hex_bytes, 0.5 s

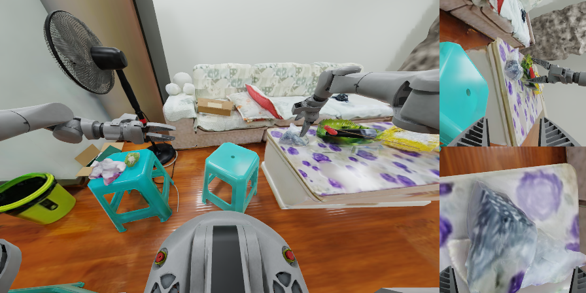R 511 394 700, 16 90 41, 5 -42 91, 119. L -221 305 487, 93 24 29, 30 -94 -17, 52. Base. Camera 982, 0 62 79, 100 0 0

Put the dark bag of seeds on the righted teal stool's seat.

75981B8408017AE7D80018008008008008008008C0800800800
